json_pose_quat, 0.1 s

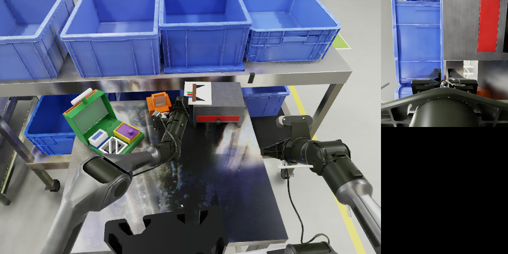R 267 -323 160, 64 -6 -77, 9 100 0, 0. L 539 -82 113, 93 -37 1, 1 0 -100, 12. Camera -116 -6 739, 65 -9 -76, -14 -99 0
{"right": {"position": [0.267, -0.323, 0.160], "rotation": [0.342, 0.040, 0.939, -0.015], "gripper": 0.000}, "left": {"position": [0.539, -0.082, 0.113], "rotation": [0.401, -0.394, 0.584, -0.585], "gripper": 0.012}}

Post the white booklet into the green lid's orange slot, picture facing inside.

{"right": {"rotation": [0.342, 0.040, 0.939, -0.014]}, "left": {"position": [0.539, -0.081, 0.115], "rotation": [0.399, -0.395, 0.586, -0.584], "gripper": 0.000}}
